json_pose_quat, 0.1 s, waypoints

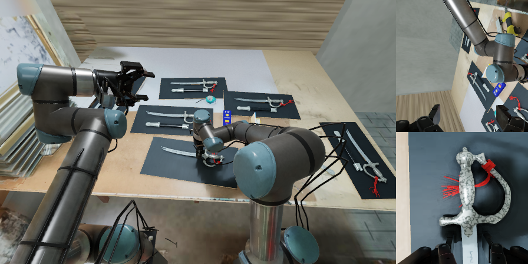R 473 31 26, 0 0 -100, -99 15 0, 46. L 405 212 546, 46 -79 -41, -21 36 -91, 82. Camera -114 61 956, 63 -2 -78, 0 -100 2
{"right": {"position": [0.473, 0.031, 0.026], "rotation": [0.002, 0.651, -0.759, -0.002], "gripper": 0.046}, "left": {"position": [0.405, 0.212, 0.546], "rotation": [0.142, -0.220, 0.811, -0.523], "gripper": 0.082}}

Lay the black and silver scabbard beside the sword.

{"right": {"position": [0.474, 0.013, 0.085], "rotation": [0.000, 0.651, -0.759, -0.004]}, "left": {"position": [0.406, 0.212, 0.546], "rotation": [0.139, -0.218, 0.813, -0.522]}}
